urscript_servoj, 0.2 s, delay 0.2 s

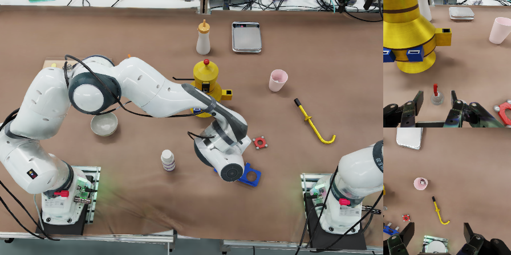R joints 12 -4 -8 -96 -1 86 -7, 506 -494 455, -10 -1 -100, 19 -98 -1, 84. L joints -43 48 -47 -104 89 104 -136, 230 -97 68, 73 -1 -68, -1 -100 0, 50. Camera -285 17 1158, 44 2 -90, 3 -100 -1
servoj([0.2061, -0.0759, -0.1379, -1.6689, -0.0201, 1.5051, -0.1147]) # right
rq_move(2) # right
servoj([-0.7508, 0.8451, -0.8204, -1.8215, 1.5503, 1.8238, -2.3818]) # left
rq_move(105) # left

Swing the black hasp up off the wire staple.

servoj([-0.6767, 0.5512, -0.8500, -2.0327, 1.4997, 1.7502, -2.3867]) # left
